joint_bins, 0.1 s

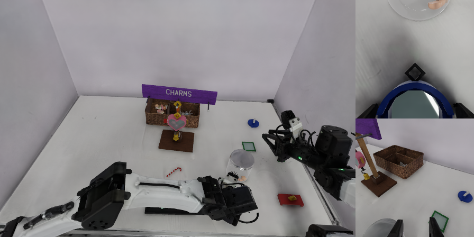R joints -1 51 22 11 -32 -9, 307 -318 205, 82 51 -27, 52 -85 -1, 27. L joints -81 152 130 -47 -25 -47, 161 -170 14, 47 -27 -84, -50 -87 0, 83. Camera -163 -11 691, 75 0 -67, 2 -100 2

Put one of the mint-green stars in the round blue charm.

128 128 128 128 128 128 73 127 124 127 125 128 127 230
